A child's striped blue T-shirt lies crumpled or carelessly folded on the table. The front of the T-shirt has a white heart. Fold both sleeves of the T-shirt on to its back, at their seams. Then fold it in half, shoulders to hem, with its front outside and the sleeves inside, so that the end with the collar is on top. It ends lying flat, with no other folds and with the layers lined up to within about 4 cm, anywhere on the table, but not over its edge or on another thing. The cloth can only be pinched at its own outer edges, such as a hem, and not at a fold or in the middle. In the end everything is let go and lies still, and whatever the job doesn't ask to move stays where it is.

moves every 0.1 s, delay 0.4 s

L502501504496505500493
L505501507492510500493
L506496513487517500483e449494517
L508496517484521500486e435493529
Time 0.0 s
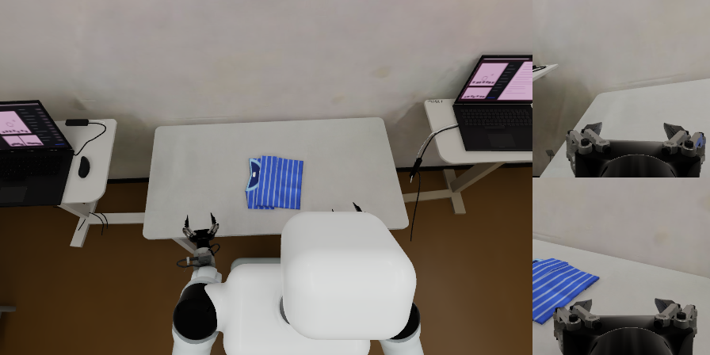C566 R568795349480533592595484527090e590741190 L424784338476530592596521518089e431737185

L507492520485523501479
L508495519484523500485
L506497519484521501479
L505498519484519501486e434474567
L509502519485514501479e425445580
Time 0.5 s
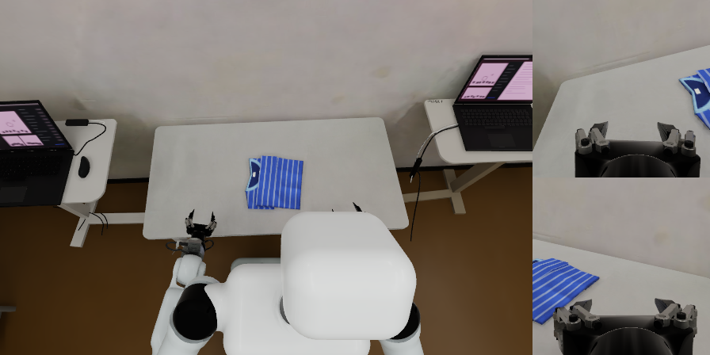C566 R568795349480533592595484527090e590741190 L428787342501552585597520487070e411734194

L512507519485510502485
L517514515486505502485
L518515517488499502491
L524517517489493503495e492475579
L527520520489488504500e503489582
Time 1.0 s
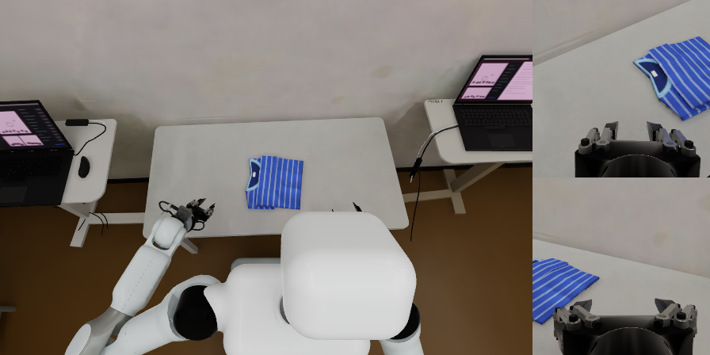C566 R568795349480533592595484527090e590741190 L435787351527574561587508451040e379720226

L533527522488479506500e515508590
L539532525488472508500e531530596
L545534525488469510500e547546597
L547535522489468510500e562552591
L545532519490470509500e567546577
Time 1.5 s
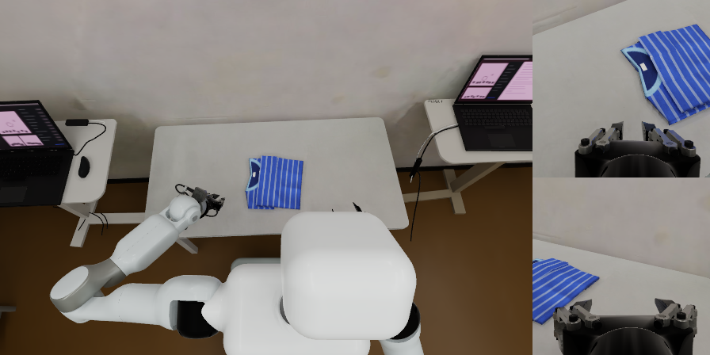C566 R568795349480533592595484527090e590741190 L445794358524583550590500457028e372709260

L540528516492474507500e565535560
L522527512497485504500
L505530507499492502500
L497527501499496501500
L498521499e503499504
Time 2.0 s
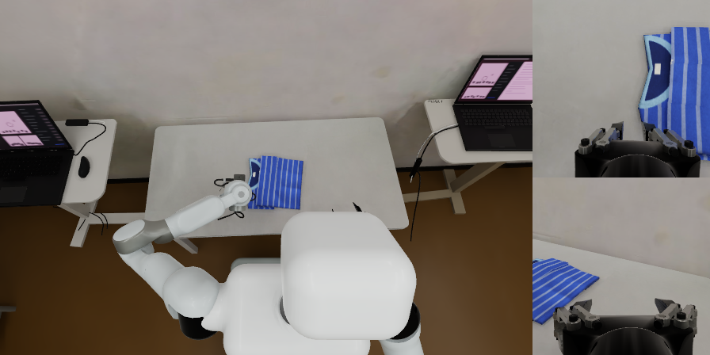C566 R568795349480533592595484527090e590741190 L466808368491592539600507505028e392728294

L498511499e500495505
L498503500
hold
hold
hold
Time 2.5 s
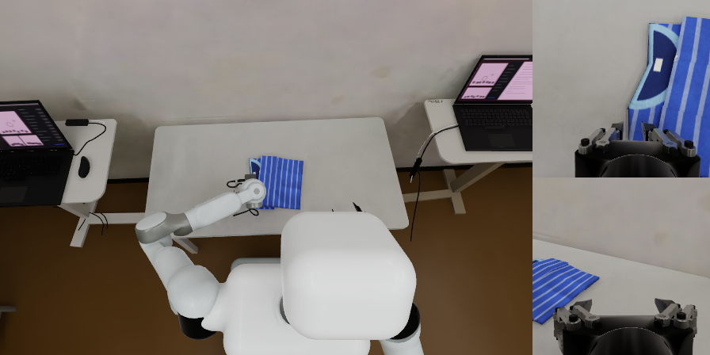C566 R568795349480533592595484527090e590741190 L469820371485592536598510516028e402733302

L499508499
L499516499
L498517498
L500512498
L500508499499500500489
L501508499499500500489e502497505
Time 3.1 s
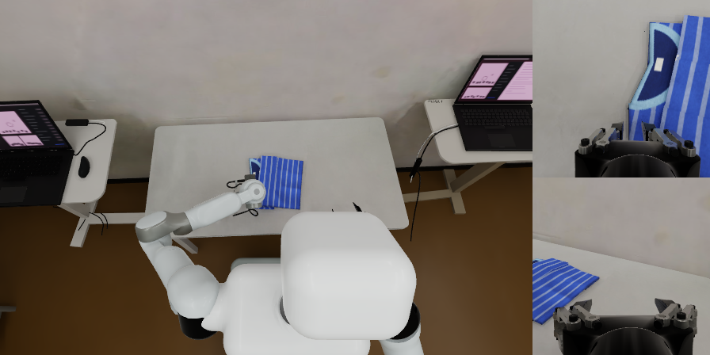C566 R568795349480533592595484527090e590741190 L469822371485592536598510516028e403733302

L501505498500500500475e501496504
L501501500500501500481
L501500500500501500489
L501500500500500500489
L501500499500500500489
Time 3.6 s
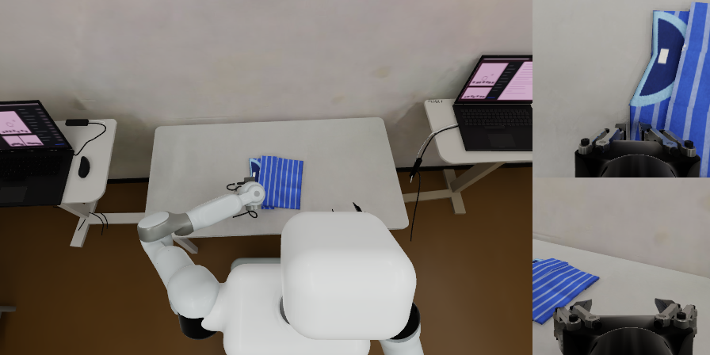C566 R568795349480533592595484527090e590741190 L468827370484592535598510516015e403733302

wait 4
R498496502501500499483 L502486503500505500490
R495491505503499499483 L505473506500511500490
R491485509505498498460 L508454513501517500490
R488482511506498497466 L511442514501521500490
R487479512507498498463 L509436516503522500490
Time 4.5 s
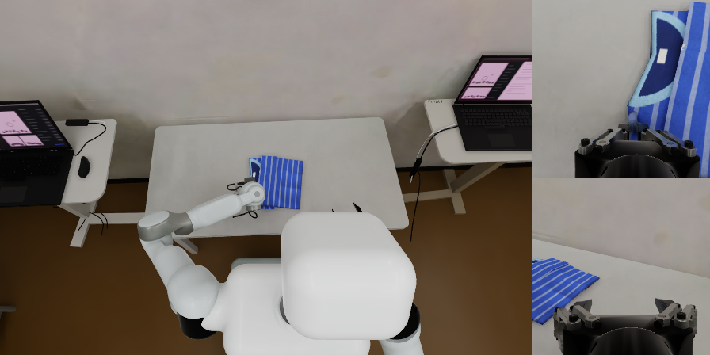C566 R568794349480533592595484527088e590742190 L468827370485592535598510514012e403732303

R486478512508498498479 L506436517504521500490e481457508
R486477513508498497489e505505509 L500437517506520501490e479444508
R485477513507498497500e506506510 L496436517507520502490
R485475513508497497500 L493438515507520502490
R490484508505498498500 L494462510505512502490
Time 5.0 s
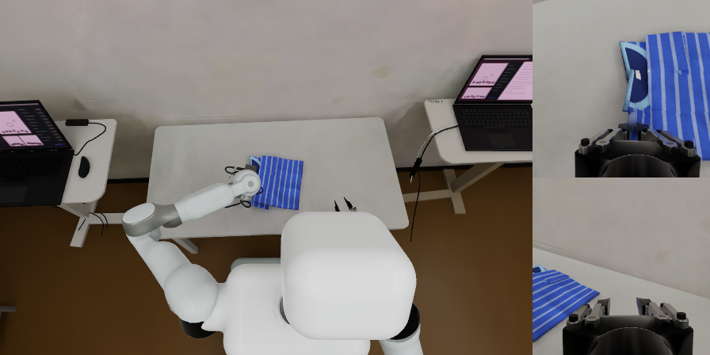C566 R564787353478525594593477528035e590743192 L472802376497592539597512481012e396718306

R497495503 L494486505502503502490e498477500
L499502497
hold
hold
hold
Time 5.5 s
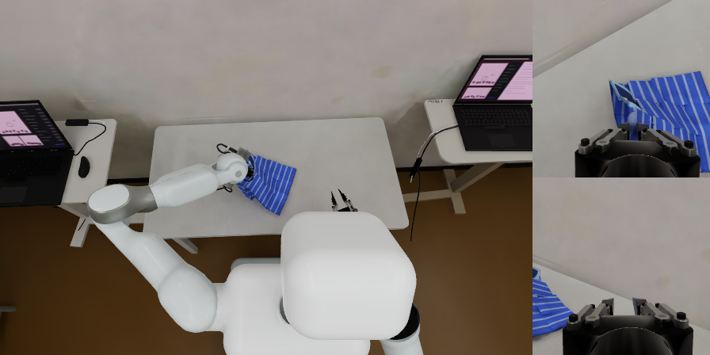C566 R559777358476516596591470527029e591746196 L470777383507588548588517456012e388688309

hold
hold
hold
hold
hold
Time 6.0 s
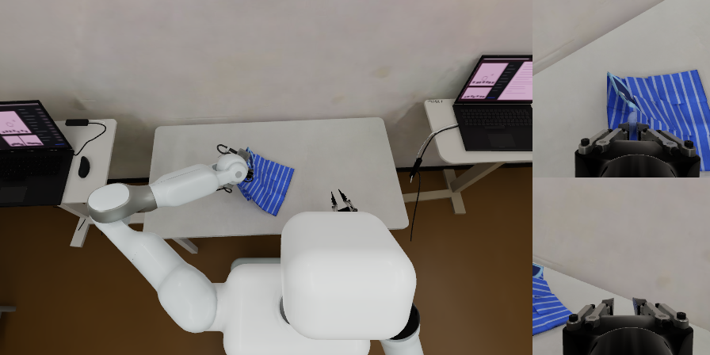C566 R558777358476516596591470528029e591746196 L470777382507588547588517455012e388687309

hold
hold
hold
hold
hold
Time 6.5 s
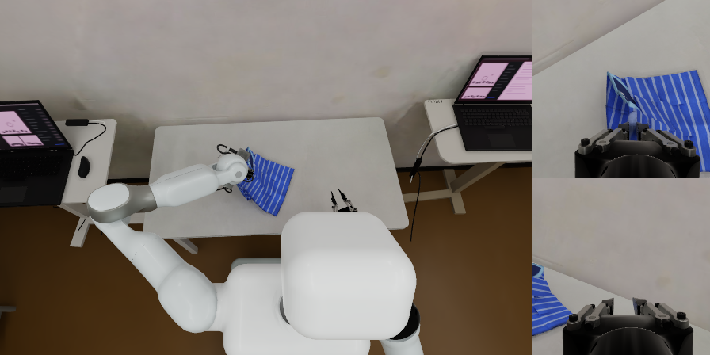C566 R558777358476516596591470528029e591746196 L470777382507588547588517455012e388687309

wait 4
Re513496504
Re527492508
R498501500e534489512
R498501499e535488514
Re537486516
Re539484519
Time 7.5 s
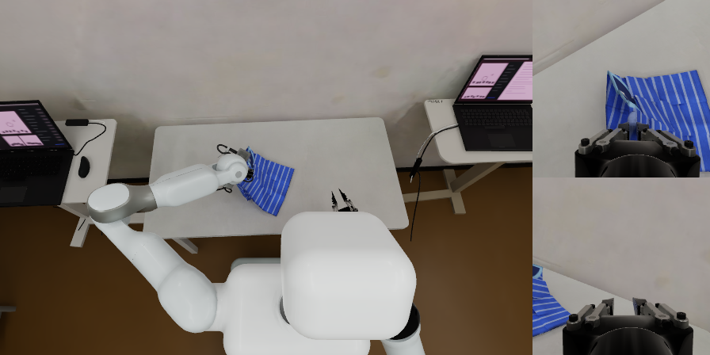C566 R559777358477516596592470527029e594745197 L470777382507588547588517455012e388687309

Re540483523
Re540482525
Re539481527
R501502500e538480529
R502502500e537480531
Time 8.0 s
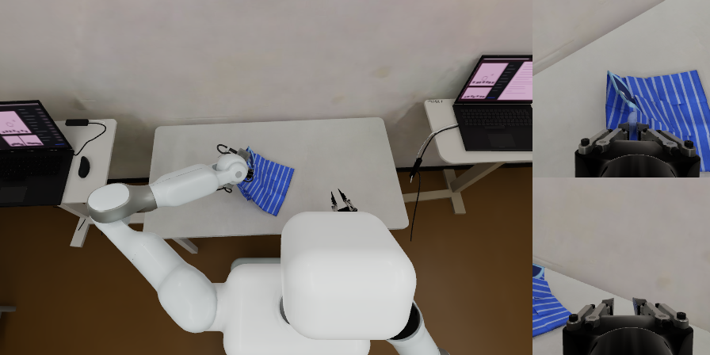C566 R558777358476516596591470528029e608740202 L470777382507588547588517455012e388687309

R502502499e535479532
R503503499e533478534
R503502499e531478536
R504502499e529478537
R504502499e527478538
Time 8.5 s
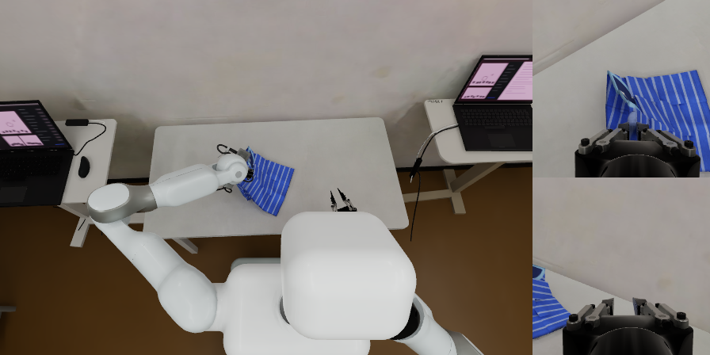C566 R558777359476516596591470528029e622734213 L470777382507588547588517455012e388687309

R504502499e525477540
R504502500e523477541
R505502499e521477542
R506502499e518476542
R507502499e516476543
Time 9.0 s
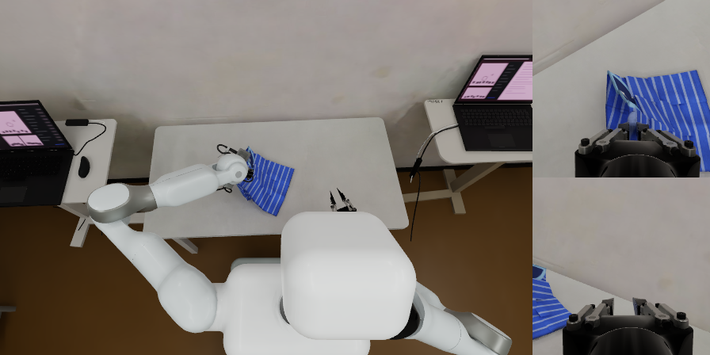C566 R557777358476516596591470528029e633726226 L470777382507588547588517455012e388687309

R507501500e514476543
R508501500e511476544
R509501500
R510502499
R508502499e504489518
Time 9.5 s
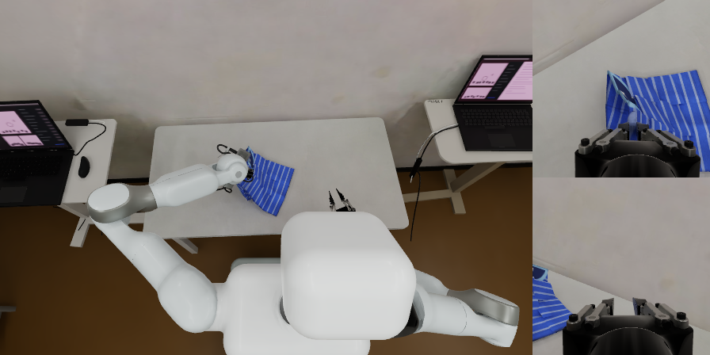C566 R556777358475516596591471529029e640719241 L470777382507588547588517455012e388687309

R505502499e503492516
R505501500
R506502499
R504502499
R502501500
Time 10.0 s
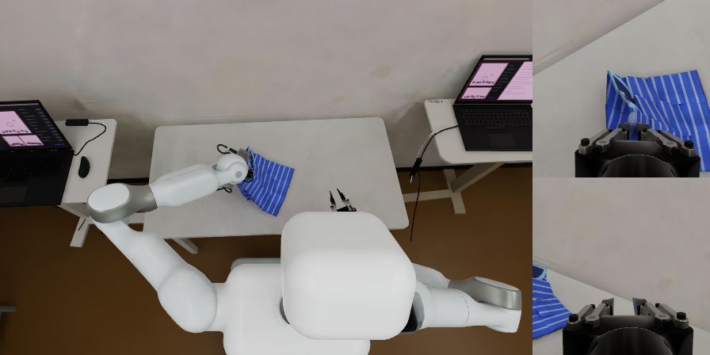C566 R557777358475516596591470529029e642715248 L470777382507588547588517455012e388687309

hold
hold
hold
hold
hold
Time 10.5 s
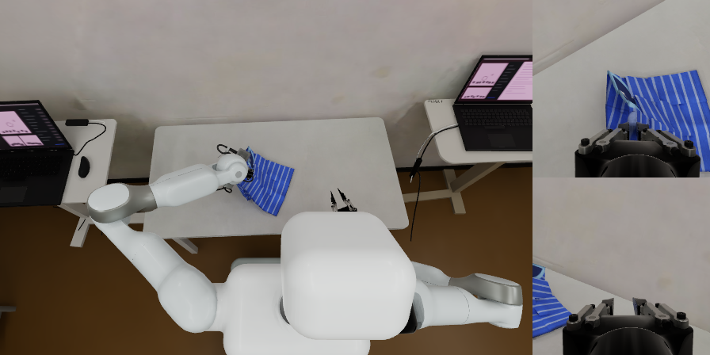C566 R558777359476516596591470528029e642714250 L470777382507588547588517455012e388687309

R498492504503499499500 L499486504500505502490
R496484509505499498500 L497472507500510503490
R492473515508498497500 L492451515502515506490
R489464519511497496500 L487440518502519509490
R486463520511497497500 L485435521502520512490e542395485
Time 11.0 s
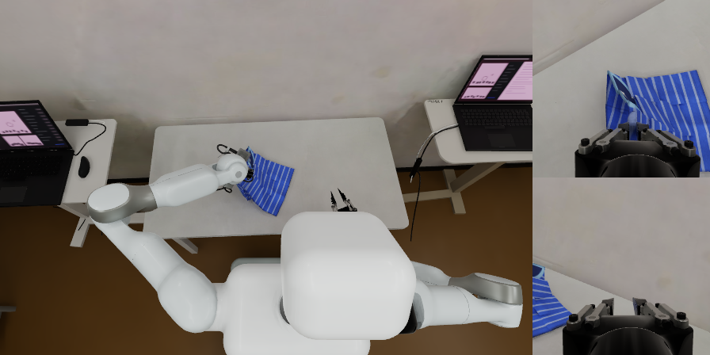C566 R558777359476516596591469528029e642714251 L470777382508588546587516454012e389683309

R486466519510497497500 L484435522503519513490e544413480
R485470516509498497500 L486437521503519515490
R484474514508498497500 L489439519502518515490
R483478512508498498500 L493439518502518516490e540456482
R483479511508498498500 L494439519503519517490e544459481
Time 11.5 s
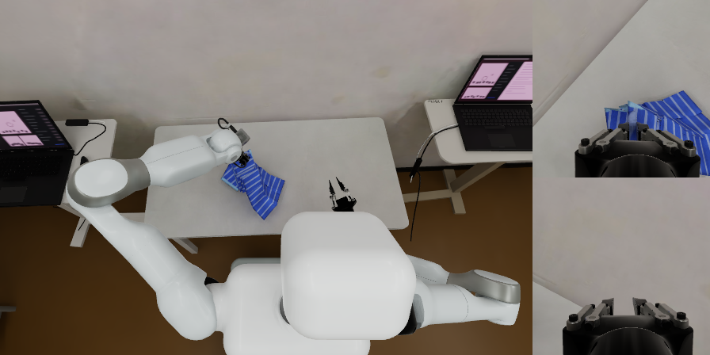C566 R554763366473503596588459526029e642716253 L470751387513590542564525428012e402642306

R483481511507498498500 L495438519503520518490
R483481511507498498500 L494439519503519517490
R485482511506498498500 L496443518503517515490
R486484510506498498500 L496448516503516514490
R489485508506499498500 L496457513502513512490
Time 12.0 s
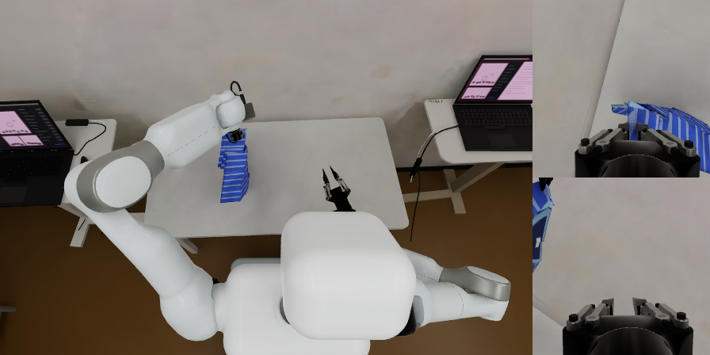C566 R546752372469492595584451523029e639721255 L467722394502591541524539411012e422617297

R490488507504499499500 L497462511502511510490
R492491505503499499500 L497473509502508507490e495501500
R495493504 L498479507502505505490e488505504
R497496502 L502491504
R498497501 L503497502
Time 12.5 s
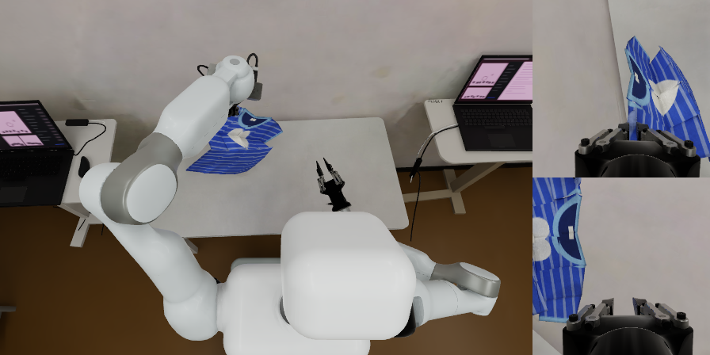C566 R540745376466484592581445520029e637726258 L466697400492589544485543411012e435608291

R498498500
R498498500
R499498500
hold
hold
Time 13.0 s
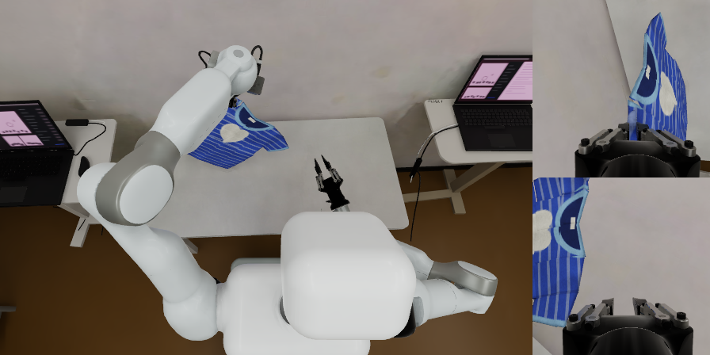C566 R538743378465482592581444520029e636727259 L465690402489588546476543413012e434609291

hold
hold
hold
hold
hold
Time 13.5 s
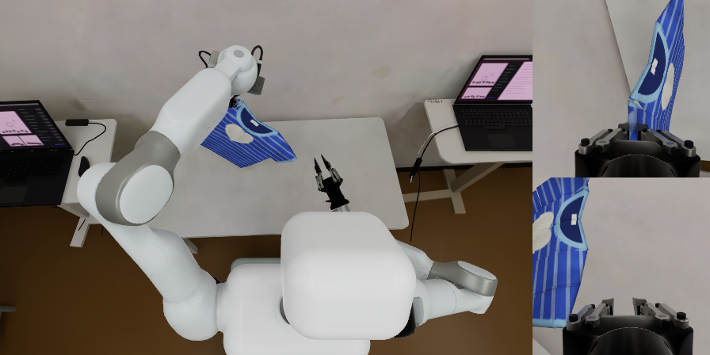C566 R538742378465482592581444520029e636727259 L465690402489588546476543413012e434609291

hold
hold
hold
hold
hold
